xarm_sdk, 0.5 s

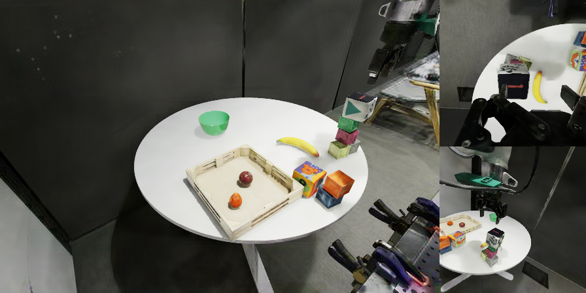R 468 -255 316, 4 -1 -100, -5 100 -1, 88. Camera 194 525 566, 69 -43 -59, -56 -82 -5
arm.set_servo_cartesian([467.7, -254.6, 316.2, -179.5, 2.2, -177.3])
arm.set_gripper_position(850)

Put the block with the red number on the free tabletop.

arm.set_servo_cartesian([505.8, -283.2, 302.3, -180.0, 0.1, -176.2])
